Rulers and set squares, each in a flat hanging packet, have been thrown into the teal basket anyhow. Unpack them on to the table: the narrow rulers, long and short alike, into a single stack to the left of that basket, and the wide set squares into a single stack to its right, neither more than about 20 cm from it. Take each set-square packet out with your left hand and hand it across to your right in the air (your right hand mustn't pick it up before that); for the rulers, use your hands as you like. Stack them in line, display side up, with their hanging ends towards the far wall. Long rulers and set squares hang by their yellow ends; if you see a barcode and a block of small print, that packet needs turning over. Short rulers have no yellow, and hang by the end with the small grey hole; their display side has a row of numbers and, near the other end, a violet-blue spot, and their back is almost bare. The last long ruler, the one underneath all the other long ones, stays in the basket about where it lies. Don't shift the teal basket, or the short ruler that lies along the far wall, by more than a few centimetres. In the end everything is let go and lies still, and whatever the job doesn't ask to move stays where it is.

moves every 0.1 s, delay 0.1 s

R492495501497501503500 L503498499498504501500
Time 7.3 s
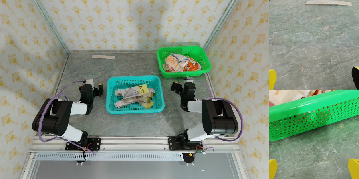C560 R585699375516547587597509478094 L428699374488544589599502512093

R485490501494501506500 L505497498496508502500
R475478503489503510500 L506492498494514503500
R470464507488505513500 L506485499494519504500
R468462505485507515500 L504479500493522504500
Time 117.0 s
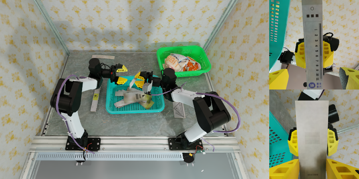C560 R501659358402503518504407537034 L492662368599500489504407537061

L520501497
L515501500
L513502502
L514502501
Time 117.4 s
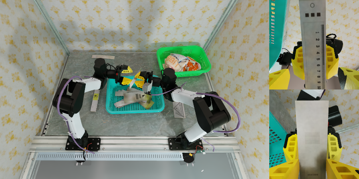C560 R501659358402503518504407537034 L498662366599501488505407536060

L514503499499499500500
L509503500
L507502500
L508501500
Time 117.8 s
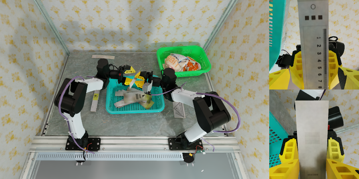C560 R501659358402503518504407537034 L502662366599501489505407536060

L509500499
L508500499
L506499500
L505499500
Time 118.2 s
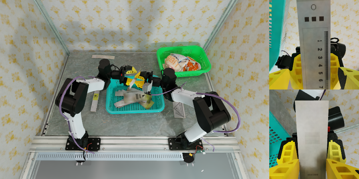C560 R501659358402503518504407537034 L504662366599501489505407536060

L504500500
L503500499
L502500500
hold
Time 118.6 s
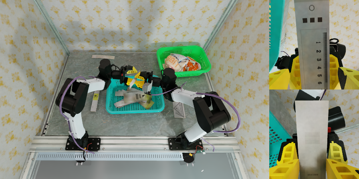C560 R501659358402503518504407537034 L505662366599501489505407536060

hold
hold
hold
hold
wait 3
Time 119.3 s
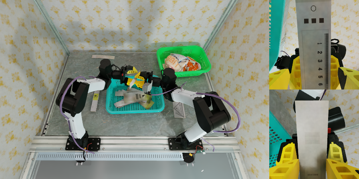C560 R501659358402503518504407537034 L505663366599501489505407537060

L500499500502500500470
L500499500502500500470
L500499500502500500484
L500500499501500500495
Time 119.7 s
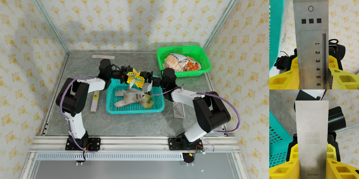C560 R501659358402504518503407538034 L506662366599501489505407537035

L500500499501500500495
L500500499501500500495
L500500499501500500505
hold
R500500499500500500520
R500499499500500500520
R500499499500500500513
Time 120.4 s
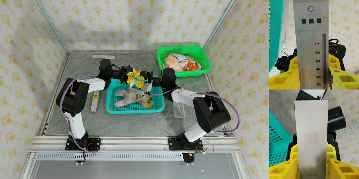C560 R501659358402504518503407537047 L506662366599501489505407536034

hold
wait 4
R505499498
R511499497
R521499495 L495501501500500503500
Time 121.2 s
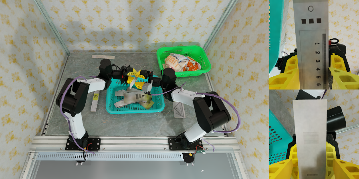C560 R502659359402504518504407537053 L506662366599501489505407535034

R530499491 L490502503501499506500
R529499486493499504500 L483502504505500513500
R524500485487499507500 L479496504511501517500
R516500486481500511540 L472494503514500521500
